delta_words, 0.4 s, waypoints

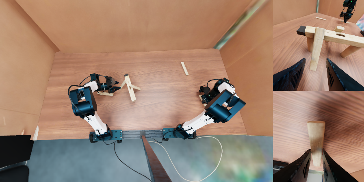R 522 879 209, 6 98 -20, 95 1 32, 24. L -164 838 342, 86 41 29, 36 -12 -92, 47. Camera 917, -2 94 33, 100 2 0

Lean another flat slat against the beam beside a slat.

R left 40 up 40 away 20 tipaway 7 ccw 8 tipleft 4 close 24 L left 20 up 20 near 5 cw 2 tipleft 3 open 10
